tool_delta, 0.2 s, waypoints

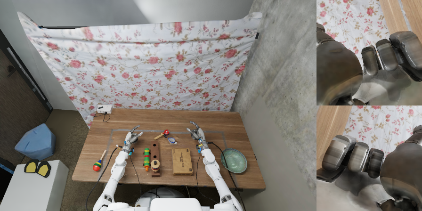R 247 1122 769, -89 -10 44, -37 -39 -84, 95, tips -72 -111 233, -72 -223 232, -29 -144 135, -8 -146 131, 11 -151 124. L -130 1160 756, 93 -7 36, -29 46 84, 95, tips -81 114 222, -86 227 220, -32 151 125, -12 153 123, 9 160 116. Camera 1332, 0 75 67, 100 0 0

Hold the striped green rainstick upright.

L500496500500504506500
